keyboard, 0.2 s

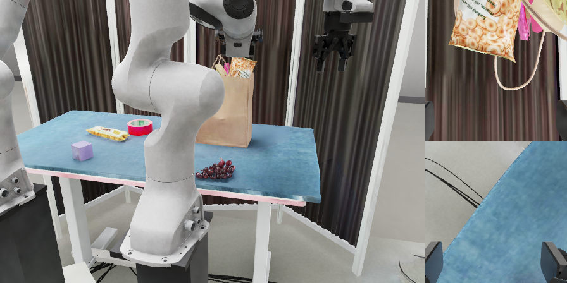R 348 177 1013, -1 100 0, -91 -1 -42, 70. L 84 113 1141, 8 34 94, -100 -1 8, 85. Camera 504, 0 37 93, 100 0 0

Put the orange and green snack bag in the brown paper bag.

esc
